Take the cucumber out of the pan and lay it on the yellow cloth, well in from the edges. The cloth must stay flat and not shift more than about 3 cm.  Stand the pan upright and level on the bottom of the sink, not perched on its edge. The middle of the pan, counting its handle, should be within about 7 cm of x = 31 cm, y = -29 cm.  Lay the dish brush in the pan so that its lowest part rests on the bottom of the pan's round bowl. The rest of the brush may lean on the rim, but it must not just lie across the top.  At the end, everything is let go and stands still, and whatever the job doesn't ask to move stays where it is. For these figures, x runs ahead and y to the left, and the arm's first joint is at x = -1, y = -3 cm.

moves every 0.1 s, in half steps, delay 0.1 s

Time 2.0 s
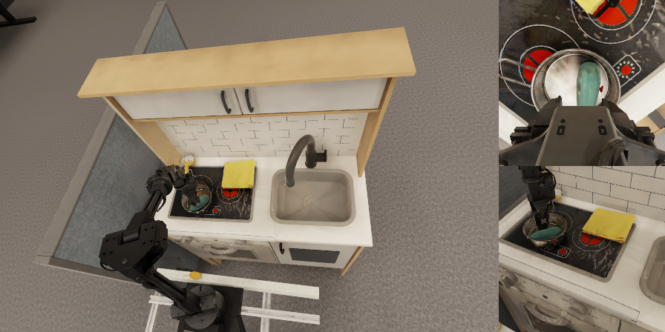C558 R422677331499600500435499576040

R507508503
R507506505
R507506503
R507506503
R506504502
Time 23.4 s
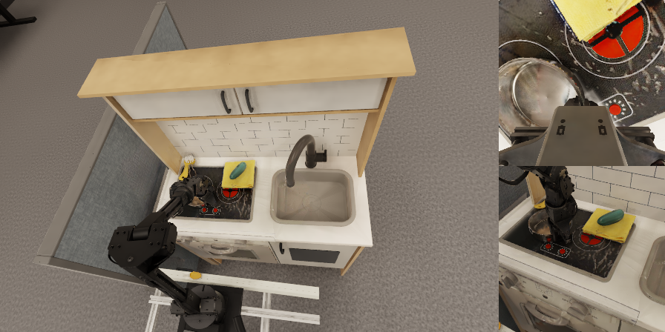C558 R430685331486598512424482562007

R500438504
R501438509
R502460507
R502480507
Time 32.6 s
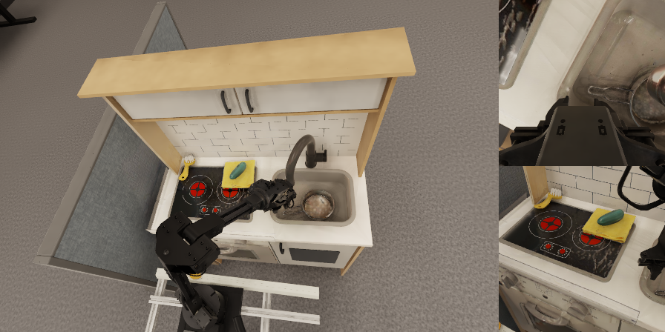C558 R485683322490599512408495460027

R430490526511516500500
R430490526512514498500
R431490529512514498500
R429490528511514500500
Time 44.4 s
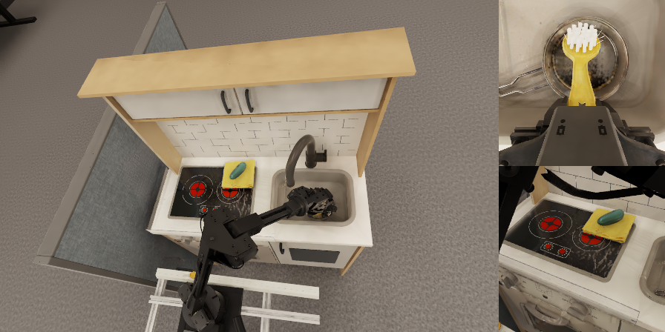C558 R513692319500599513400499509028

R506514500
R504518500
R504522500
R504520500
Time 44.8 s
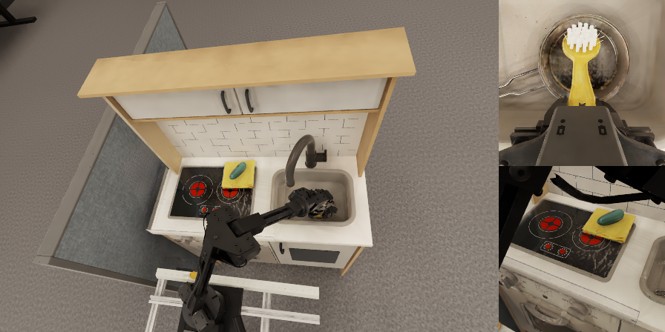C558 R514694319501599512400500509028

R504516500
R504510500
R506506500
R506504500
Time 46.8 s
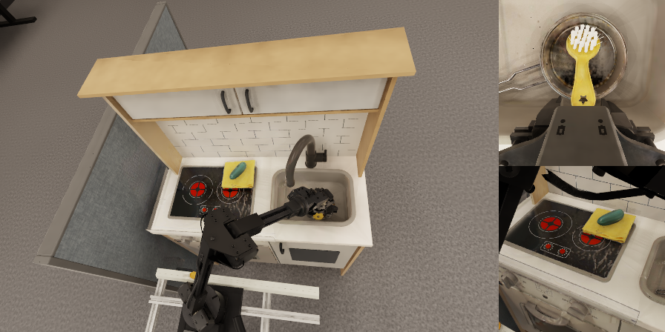C558 R514690318501599511400500509039

R459448495491498501506
R449456497489498500509
R440464494488496502507
R447470492491496501509
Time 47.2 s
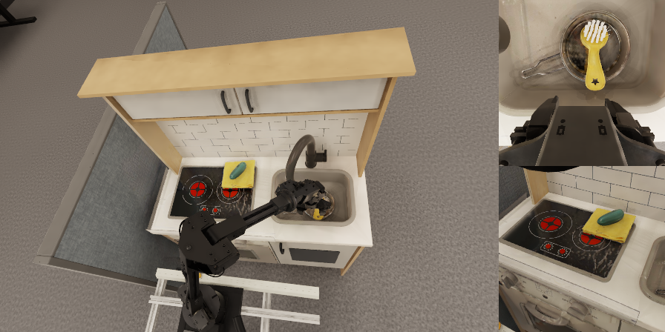C558 R506679317502600505401501510050

R455478493493496502506
R465482495495498502500
R471488493495498502500
R481492495
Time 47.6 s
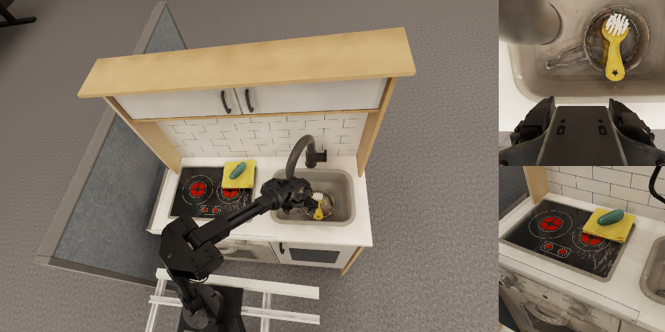C558 R500676316501600503400501510055

R483492495
R481492495
R481492495
R480492496
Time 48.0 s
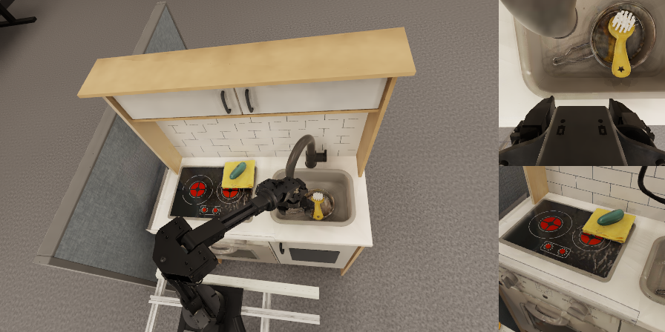C558 R498675315501600503400501510055

R480492496
R482492497
R488494497
R493496497
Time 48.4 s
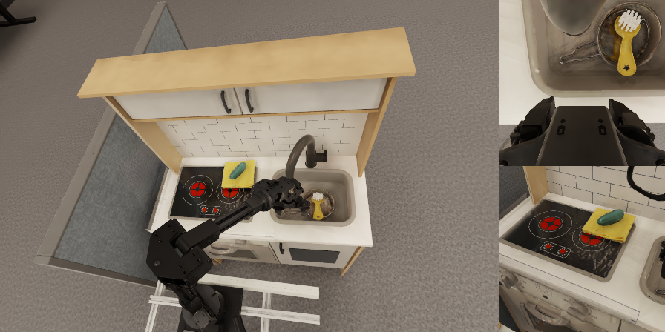C558 R496674315501600503400501509055

R493498495
R493498497
R494498498
R496498499
hold
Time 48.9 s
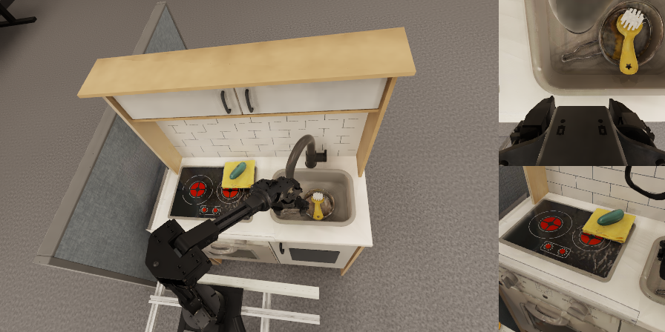C558 R495674315501600502400501509055

hold
hold
hold
hold
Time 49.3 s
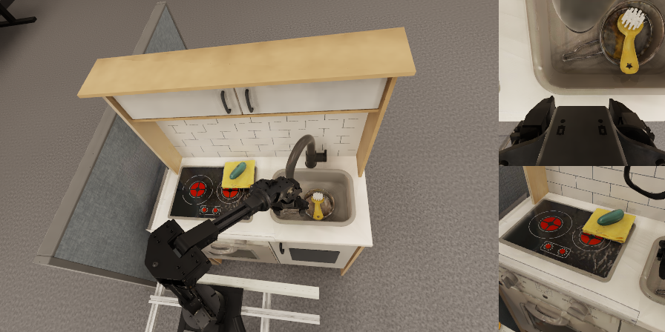C558 R495674315501600502400501509055

hold
hold
hold
hold
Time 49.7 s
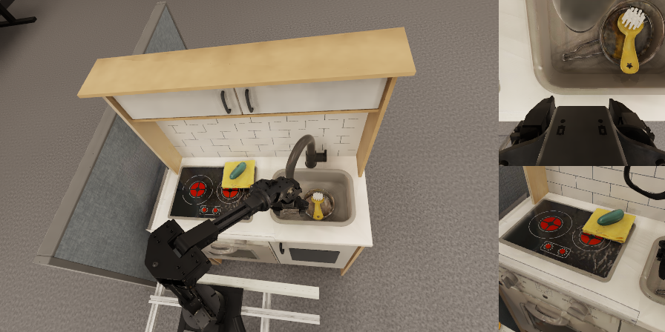C558 R495674315501600502400501509055

hold
hold
hold
hold
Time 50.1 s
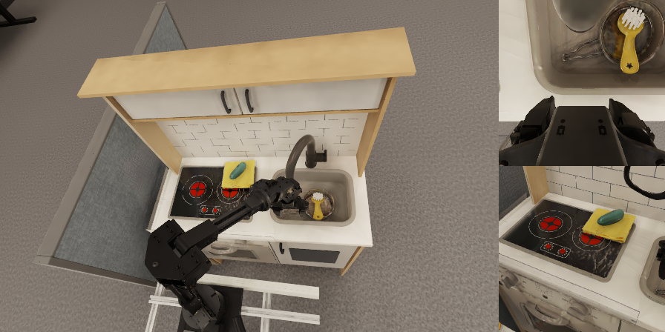C558 R495674315501600502400501509055

done
